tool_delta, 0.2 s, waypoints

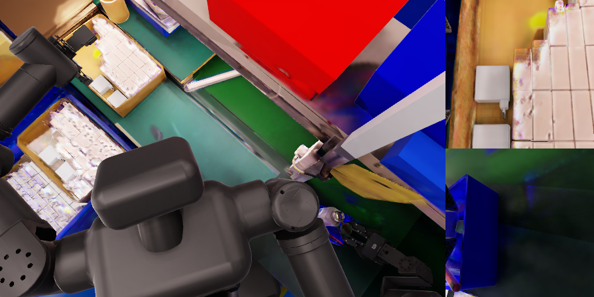R 430 990 -42, -30 87 40, -55 18 -82, 25. L -499 861 499, -15 94 30, 69 32 -65, 72. Camera 1056, 0 97 25, 100 0 0

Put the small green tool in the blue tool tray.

R509506469500507494501 L500500500500501499501
